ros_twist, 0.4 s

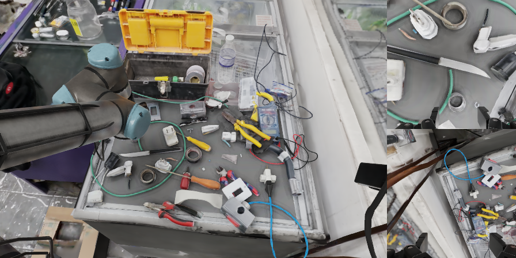R 378 -223 427, 48 1 -88, -1 100 1, 88. L 500 381 63, 0 0 -100, -72 69 0, 57. Camera 145 -6 768, 51 22 -83, 40 -92 0

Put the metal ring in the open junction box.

right_twist: {linear: {x: 0.000, y: 0.000, z: 0.000}, angular: {x: 0.00, y: 0.00, z: 0.00}}
right_gripper: {position: 0.088}
left_twist: {linear: {x: -0.002, y: 0.002, z: -0.011}, angular: {x: 0.00, y: -0.01, z: 0.94}}
left_gripper: {position: 0.057}
